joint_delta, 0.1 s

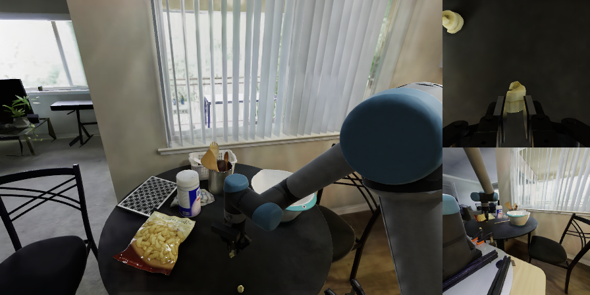R joints -157 -64 117 -143 -90 -111, 430 330 82, 1 0 -100, 72 70 0, 16. Camera -97 527 744, 88 -25 -41, -27 -96 0

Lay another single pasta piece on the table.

R505557507441500500501
